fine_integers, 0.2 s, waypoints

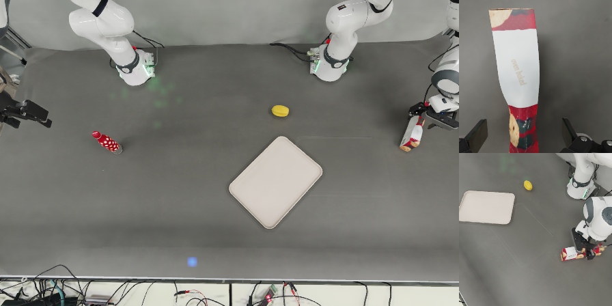R 346 342 62, 0 0 -100, -52 -85 0, 88. Camera 835 -485 1045, -33 -4 -94, -1 100 -4
34627,34190,6228,30194,-8545,-33,8840

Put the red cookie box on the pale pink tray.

34698,34295,5774,30219,-8531,23,8805
